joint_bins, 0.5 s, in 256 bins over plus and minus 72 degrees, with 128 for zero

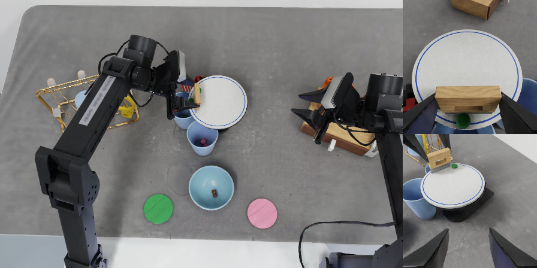R joints -5 86 73 -40 -53 -47, 375 -202 229, 42 76 -50, 87 -49 -1, 39. L joints -15 118 107 -53 45 57, 426 51 174, 8 -76 -64, -99 -11 1, 58. Camera -2 2 976, 37 3 -93, 2 -100 -2

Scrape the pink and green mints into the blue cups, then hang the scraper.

128 128 128 128 128 128 112 131 127 130 122 129 131 46
